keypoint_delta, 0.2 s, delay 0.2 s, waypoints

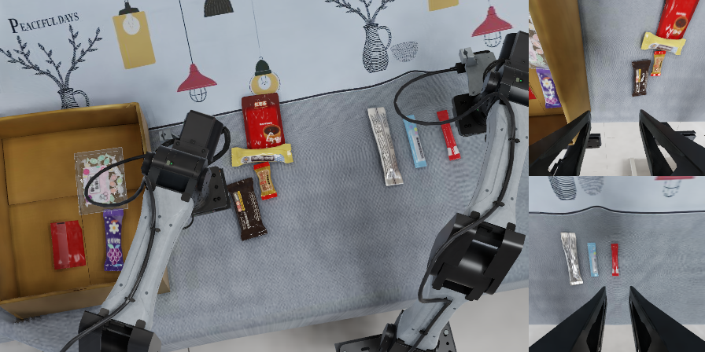R 355 1271 407, -3 99 16, 98 0 20, 32. L -113 1258 257, 2 100 3, 97 -3 22, 65. Camera 1419, 0 97 23, 100 0 0

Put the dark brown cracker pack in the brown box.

R501500500494499499502499501 L552514508489503504498498505
